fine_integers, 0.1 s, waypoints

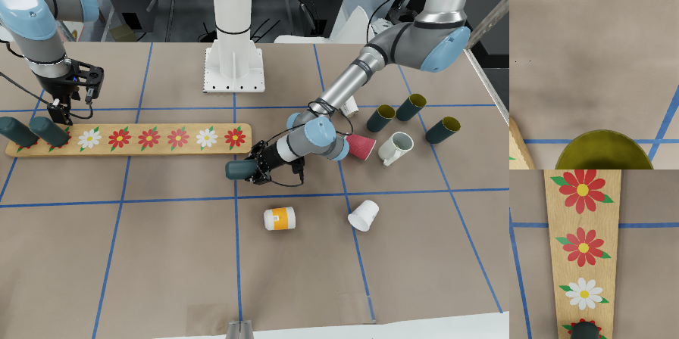R 390 -474 228, 0 -32 -95, 100 -1 0, 88. L 522 32 66, 0 -63 -78, 100 0 0, 69. Camera 856 3 810, -41 7 -91, 6 100 5
38954,-47397,22794,20512,20382,-3308,8760,52193,3196,6554,18251,18298,-6515,6920

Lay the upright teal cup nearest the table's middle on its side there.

38968,-47412,22705,20520,20386,-3287,8760,51252,1336,6137,18129,17953,-6816,2869
